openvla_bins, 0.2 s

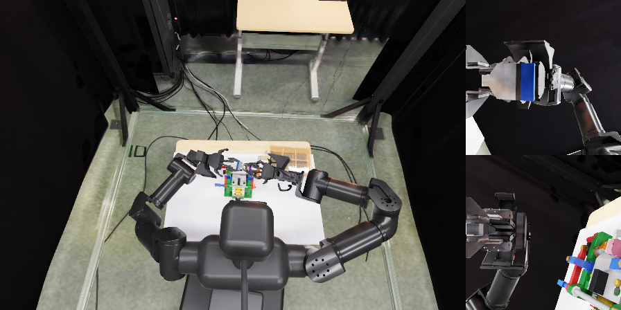R 59 55 1151, -92 -17 36, -21 98 -8, 13. L 29 50 1167, 96 19 -21, -21 97 -8, 26. Camera 1337, 1 -46 -89

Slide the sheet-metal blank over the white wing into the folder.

128 128 128 128 128 128 0 129 128 128 128 128 128 64
